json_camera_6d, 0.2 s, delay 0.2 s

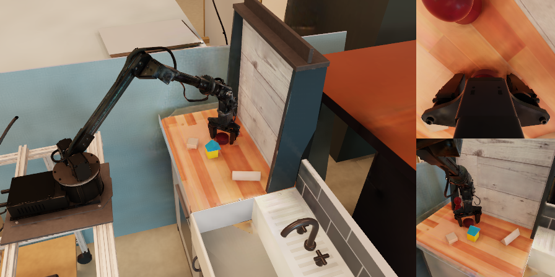R 45 -5 1066, 1 76 65, 90 28 -35, 55. Camera 701, 0 -76 -65
{"arm": {"position": [0.045, -0.005, 1.066], "rotation": [0.443, -0.586, 0.678, 0.896, 0.279, -0.345], "gripper": 0.055}}

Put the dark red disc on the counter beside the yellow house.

{"arm": {"position": [0.044, -0.053, 1.023], "rotation": [0.442, -0.585, 0.680, 0.897, 0.282, -0.341], "gripper": 0.056}}
